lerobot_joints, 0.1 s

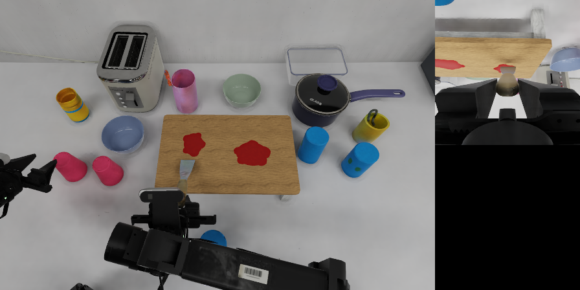R joints 77 117 114 -75 48 72, 226 83 185, 75 -3 -66, 2 100 -2, 28. L joints 43 71 56 -32 48 38, 318 422 197, 84 -23 -49, 26 97 -1, 55. Camera 43 -12 789, 47 1 -88, 1 -100 -1
{"right_j1.pos": 77.3, "right_j2.pos": 117.1, "right_j3.pos": 114.1, "right_j4.pos": -74.6, "right_j5.pos": 48.4, "right_j6.pos": 71.6, "right_grip.pos": 32, "left_j1.pos": 43.5, "left_j2.pos": 71.4, "left_j3.pos": 55.9, "left_j4.pos": -31.6, "left_j5.pos": 48.2, "left_j6.pos": 38.1, "left_grip.pos": 63}

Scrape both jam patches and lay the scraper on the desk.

{"right_j1.pos": 78.5, "right_j2.pos": 115.9, "right_j3.pos": 108.1, "right_j4.pos": -69.7, "right_j5.pos": 48.3, "right_j6.pos": 72.5, "right_grip.pos": 0, "left_j1.pos": 43.5, "left_j2.pos": 71.4, "left_j3.pos": 55.9, "left_j4.pos": -31.6, "left_j5.pos": 48.2, "left_j6.pos": 38.1, "left_grip.pos": 64}
